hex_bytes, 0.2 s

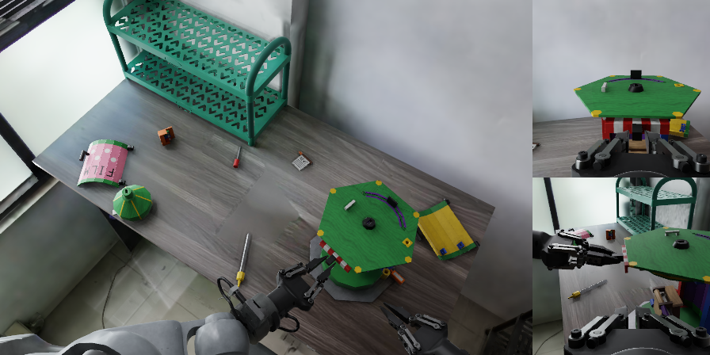R 236 866 221, -57 42 71, 78 1 62, 12. L 130 866 315, 73 25 64, 66 -1 -75, 22. Camera 1073, 0 86 52, 100 0 0

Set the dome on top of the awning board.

800800800800800800DDB8037FF756800800800C08
